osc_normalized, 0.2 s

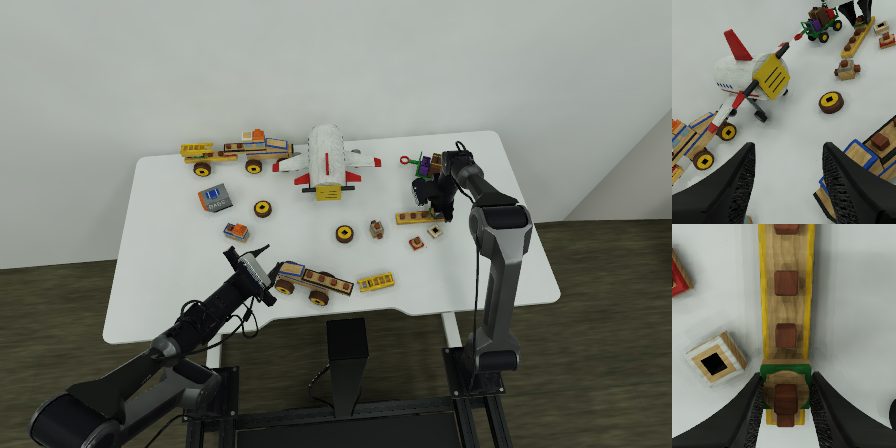R 430 -305 36, 0 1 -100, 100 2 0, 30. L 245 144 192, 75 -57 -35, -66 -56 -50, 45. Camera -145 19 1007, 50 -3 -87, -7 -100 -1

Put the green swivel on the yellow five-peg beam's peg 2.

[-0.013, 0.002, -0.037, -0.003, 0.019, -0.012, 1.00, 0.000, 0.000, 0.000, 0.000, 0.000, 0.000, 0.08]
